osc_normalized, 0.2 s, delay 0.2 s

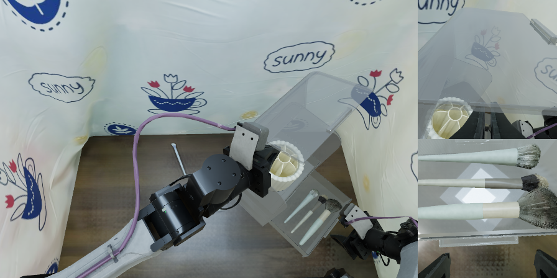R 161 -371 124, 41 36 -84, 67 -74 2, 68. L 274 -105 451, 58 -79 -20, -67 -60 45, 5. Camera 60 40 938, 45 -3 -89, -3 -100 2

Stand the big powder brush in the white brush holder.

[0.033, 0.013, -0.009, -0.013, 0.096, -0.220, 0.36, 0.000, 0.000, 0.000, 0.000, 0.000, 0.000, 0.89]
